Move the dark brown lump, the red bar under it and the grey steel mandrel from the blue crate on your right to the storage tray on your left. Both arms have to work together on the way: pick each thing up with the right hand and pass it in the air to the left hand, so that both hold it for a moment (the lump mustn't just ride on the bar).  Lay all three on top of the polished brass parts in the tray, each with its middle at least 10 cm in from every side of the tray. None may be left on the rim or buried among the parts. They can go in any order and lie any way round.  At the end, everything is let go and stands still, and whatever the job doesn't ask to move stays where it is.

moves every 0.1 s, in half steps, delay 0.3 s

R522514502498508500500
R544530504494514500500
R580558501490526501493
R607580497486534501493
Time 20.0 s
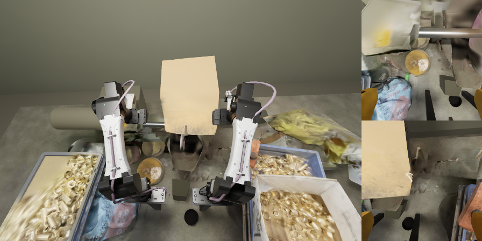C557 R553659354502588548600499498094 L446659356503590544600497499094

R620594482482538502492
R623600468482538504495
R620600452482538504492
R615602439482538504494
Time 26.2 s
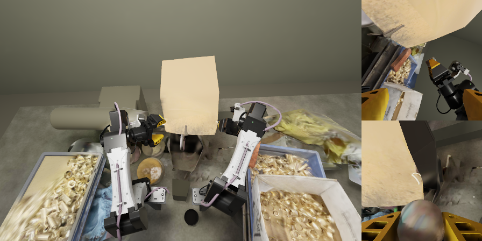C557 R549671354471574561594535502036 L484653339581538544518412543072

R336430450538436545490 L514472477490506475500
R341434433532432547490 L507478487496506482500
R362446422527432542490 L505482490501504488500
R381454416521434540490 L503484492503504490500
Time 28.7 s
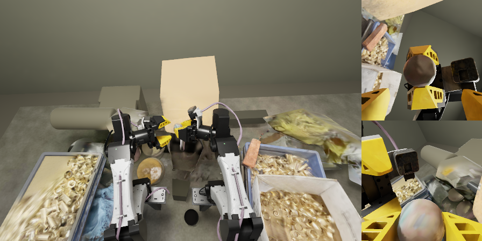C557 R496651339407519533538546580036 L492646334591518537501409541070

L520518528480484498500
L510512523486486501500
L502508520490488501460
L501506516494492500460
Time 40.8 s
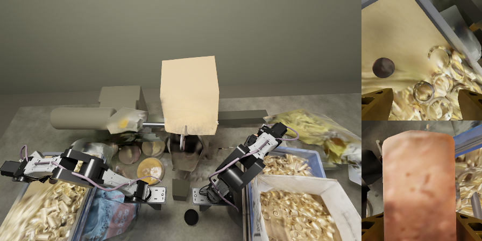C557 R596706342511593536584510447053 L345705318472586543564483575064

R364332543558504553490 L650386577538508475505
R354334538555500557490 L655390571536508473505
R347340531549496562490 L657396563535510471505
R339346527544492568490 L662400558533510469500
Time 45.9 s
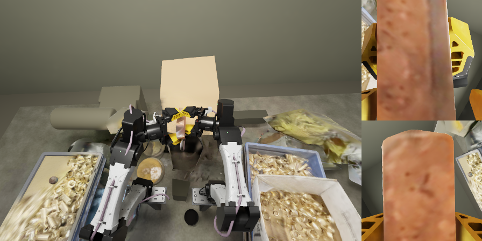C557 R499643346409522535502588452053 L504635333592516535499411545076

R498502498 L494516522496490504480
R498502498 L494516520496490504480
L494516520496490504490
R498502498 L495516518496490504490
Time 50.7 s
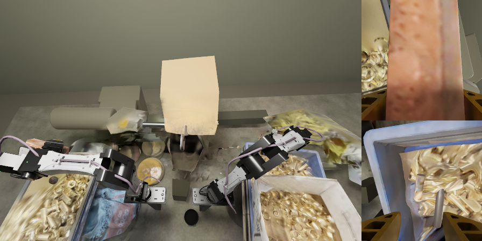C557 R615715331495598517597509476039 L365669319463570562526444579059

R482590430481488506500 L407540370465490513490
R480562448485490507500 L417542363463490509490
R479542460485492509500 L424544357463490507490
R483528468487494507500 L440546352462490503490
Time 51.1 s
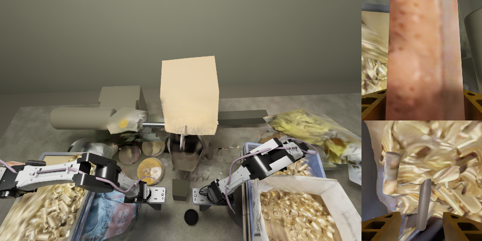C557 R618731321496599509598505482039 L347678298454577545521460589059

R484526471487496507500 L451548347462490501490
R484526471487496507500 L467552345462492497490
R484526471487496507500 L477556344464492495490
R486522475490498505500 L489576373470494494490
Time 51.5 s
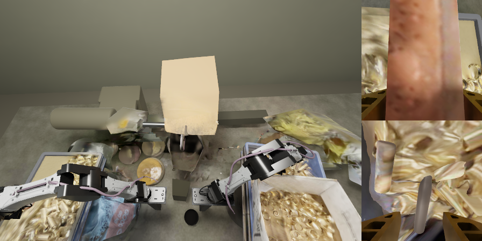C557 R617734319495600509598506484039 L337688274452583526514478596059

R493512483492498503500 L494594401476496494490
R499504492 L500590450484500495490
L509594489495502492490
L511570507501502490490
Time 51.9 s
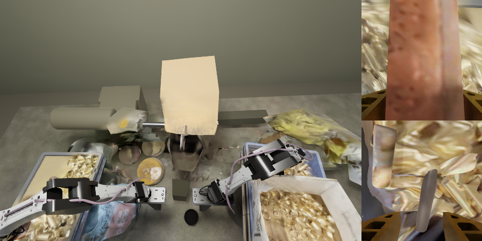C557 R616736316493600505598508485039 L333699249452587509508494600059

L509542511503500492490
L505518508
L501510508
L501510508
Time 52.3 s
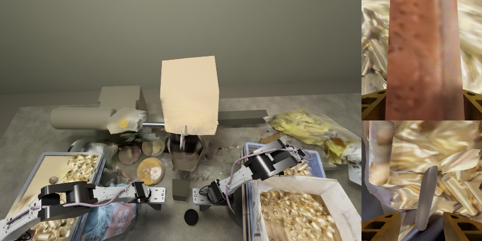C557 R616737315493600503599508485039 L334710244454589504509500600059

L501510508
L501510508
L503510506
L502508504
L502504504
hold
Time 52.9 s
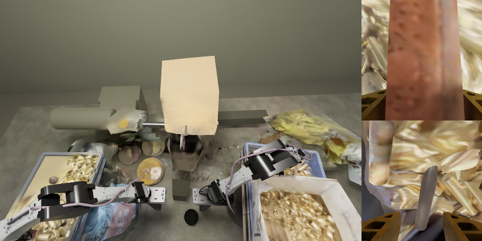C557 R616737315493600503599508485039 L334711244454589504509500600059

hold
hold
hold
hold
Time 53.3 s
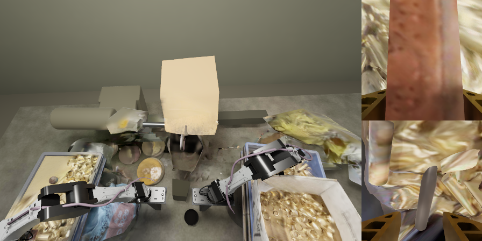C557 R616737315493600503599508485039 L334712244455589504508499600059

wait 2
R497520492500502498500 L500526500
R493540483500504498500 L500552500
R484558477 L502572500
R472568472498504506500 L506582502
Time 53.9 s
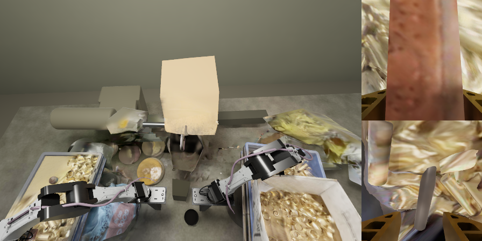C557 R616737315493600503599507485039 L334712245454589504508499600059

R474560480498502506500 L508570503
R477550484498500506500 L506550502
R481540490 L502534500
R481538490 L498528498
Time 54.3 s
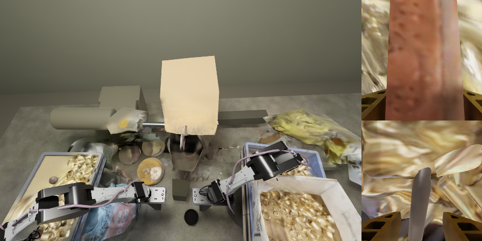C557 R617745313496600504598505482039 L334723245454589504508499600059

R481528490 L502526500
R481518490 L506526502
R485510493 L508526505502500494490
R486508495 L508526503502500494490
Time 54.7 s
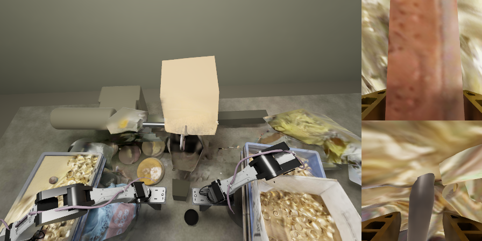C557 R616751312495600504598506481039 L334727244453588504508500600059

R486508495 L508526503502500494490
R488506495 L508524503502500494490
R492504497 L508524503502500494490
R492504497 L508524503
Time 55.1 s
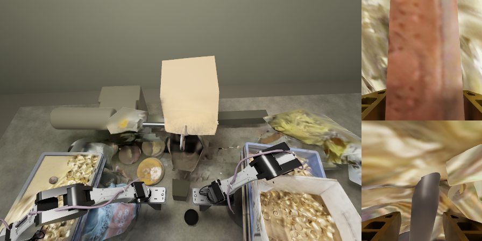C557 R615752311494600504598506482039 L333727244453588504508500600059

R492504497500500502468 L504512502502500498522
R492504497500500502468 L500500500500500500522
R492502497500500502486 L504500500500500498516
R492502499500500502489 L506500500
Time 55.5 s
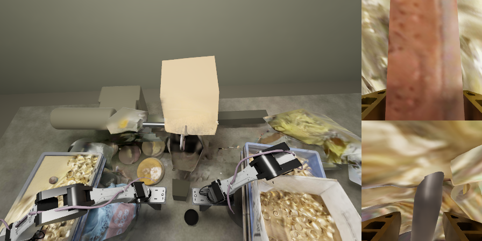C557 R615752311494600503598506482030 L333727244452588504508500600061

R492502499500500502489 L512472501
R490502499500500502489 L516444501
R492480499 L517394507500502500500
R490456501 L507336511499504510500
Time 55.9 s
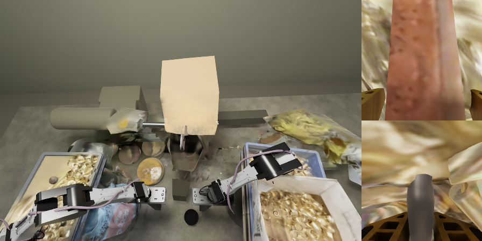C557 R615752311495600503598506482019 L333727244452588504508500600079

R496430504 L494306550500512524500
R509404511 L487306589505522535500
R535376533499506486490 L501334633513530533500
R550358550497510484490 L521366652520532526500
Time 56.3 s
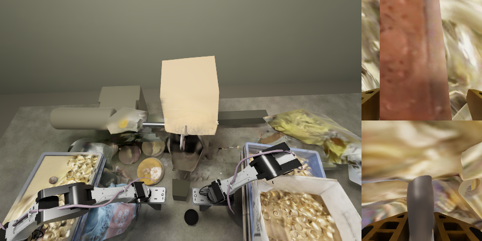C557 R612751310490599501598510482019 L338721247459591507508496600079

R558346571496514480490 L549394655525532518495
R551338585498514480490 L566406652527532514495
R538332594502512480490 L582410645529532512495
R530326597508510479490 L592410642529534512500
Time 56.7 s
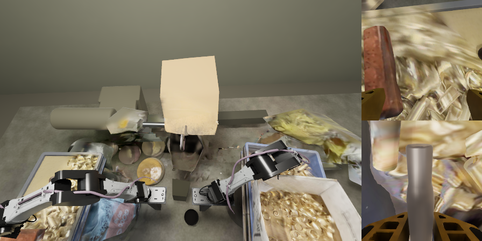C557 R611737312484599497597515480019 L336697267446582519524493597079

R499334602522508478490 L607412637529534510500
R471344608534506479490 L615416634529536508500
R427352604545502488490 L626422627530536506495
R403354604557500493490 L631428619530536504495
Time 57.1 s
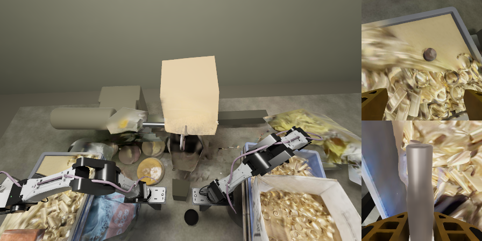C557 R614715325486599494597512479019 L347686290446574540542483589074

R382358596560496499490 L639434612530538502500
R364366587560494507490 L646436606530538501500
R349380576557490517490 L654442597528540498500
R340386567554490523490 L659444590528540496500
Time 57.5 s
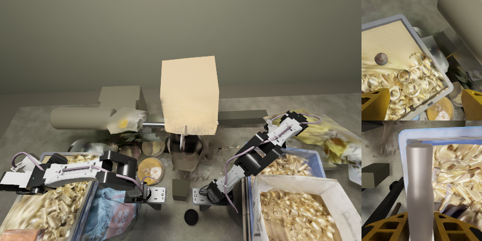C557 R605698339492599511598510483019 L365675311454566560559473576070

R333390556552488528490 L664448580529542494494
R327390552552486530490 L666452574529542492494
R322394541547482536490 L671456564527544490495
R319396533545480540490 L674460557527544488500
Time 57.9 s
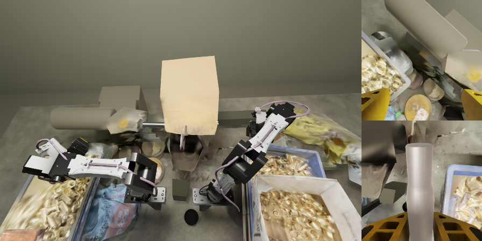C557 R584684350485593533598518494019 L388667327469556576574464557068

R319400525543478544490 L677466545525546486500
R316402517540476546490 L680470537524546482500
R315404505536472549490 L683476525522548478495
R312404492532468553490 L681480515520550476495
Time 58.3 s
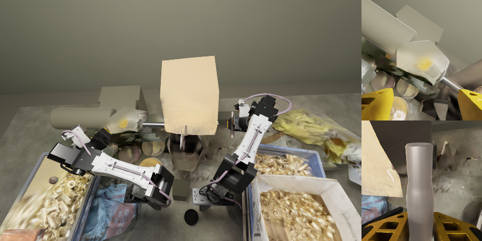C557 R558673356468583546595531510019 L415660338491546588584456531063

R311408476527464558490 L679486499516552471495
R312410462521460560490 L676490489511554467500
R326416443513456561490 L671500472505560464495
R339420432507454559490 L664510460499562464500
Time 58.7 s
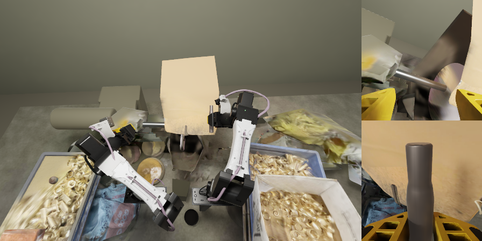C557 R532665359447568551585543532019 L445656344522533592587451497058

R375430431504460550490 L639520449495560465495
R401434432500464544490 L615524443491558469500
R440442447501476532490 L578524450488544477500
R463446459504484524490 L556520455489536483500
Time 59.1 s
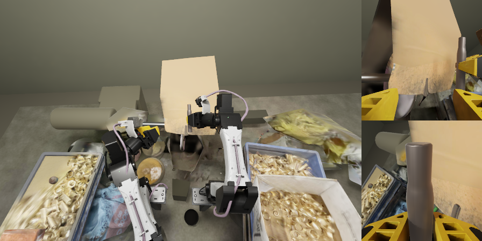C557 R506659355423550541564556552019 L475654340562519576570443457052

R479450466504488518490 L531510468493520489500
R483452468507490515490 L514506479497510494500
R482452470509488513490 L505502486
R484452471509490513490 L503502490
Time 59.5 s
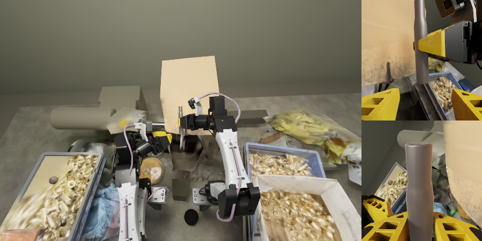C557 R499657351416542533554564555019 L488657334581513557550434444050

R486458475509490511490 L501502490
R489466483505494508490 L501504490
R495478494504496504490 L500504494
R498486500 L500504498
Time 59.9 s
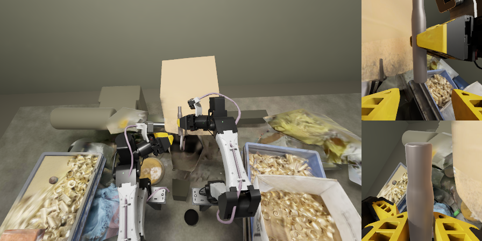C557 R497655349414539532550565557019 L490657333583512555547432443050

R500492502 L498504498
hold
hold
hold
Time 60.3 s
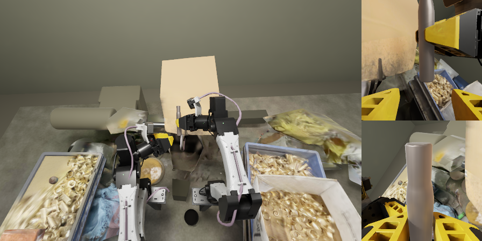C557 R496651347412535531547566559019 L490657332583512555547433443050

hold
R500504502
R500504502
R502504502
R502504502
R502502502
R502502502
R502504502
R502502504
R502502502
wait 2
L515498511
L530498521
L541502534
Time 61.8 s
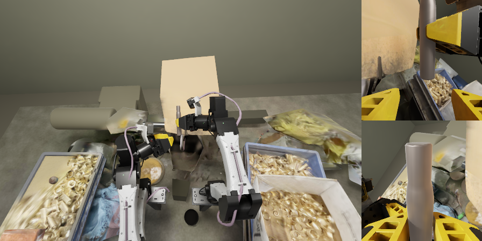C557 R496651347412536531547565559019 L490657331583512554547432443050

L540514550490490499500
L532518555488484499500
L524518552488482499500
L513512541492484499500
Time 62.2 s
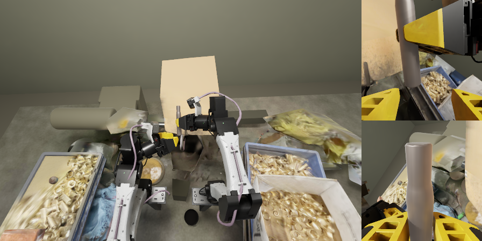C557 R496651347412536531547565559019 L496656331587510549543436436050

L505508531494486500500
L502506522494488500460
L501504516496492498460
L501502514496494498478
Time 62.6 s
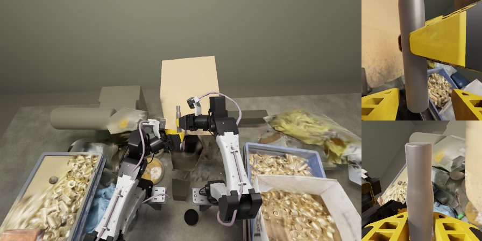C557 R496651347412536531547565559019 L501657337585512551545434440050

L501500508498496498487
L501500508498496498487
L503500506498498498487
L501500506
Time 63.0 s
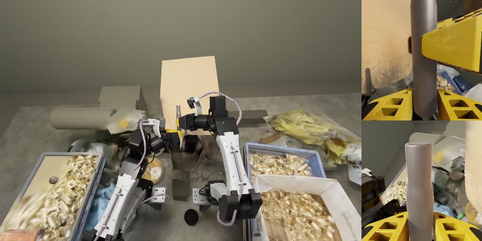C557 R496651347412536531547565559019 L501658338584513553547434442021

L500498504
L500498504
L500498504
L500498504
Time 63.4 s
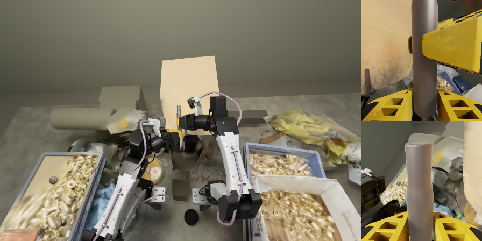C557 R497651348412536532548565559019 L501658338584513553547433442021

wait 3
R496500498500498502517
R496500498500498502517
R496502498500498502512
L498490498
L498490498
R500504500 L498492496
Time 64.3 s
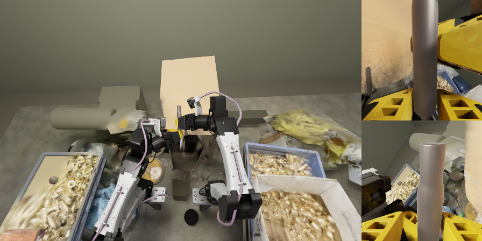C557 R497651348412536531547565559034 L501659339583514554547432444021

R525496492498502500500 L475488488504496502490
R549486484 L451486482502492504490
R581474491504522500509 L423476508499470510490
R600464508516538497509 L413452531505456516490
